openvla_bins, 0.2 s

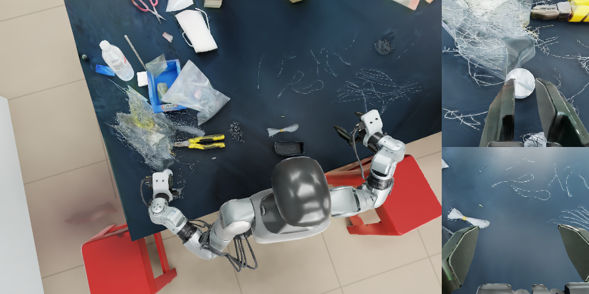R 417 -85 897, -44 -57 70, 86 -50 13, 82. L -196 107 995, 1 -60 80, 100 1 0, 19. Camera 1041, 1 -17 -99

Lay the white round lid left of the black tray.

128 128 128 128 128 128 255 128 128 128 128 128 128 63
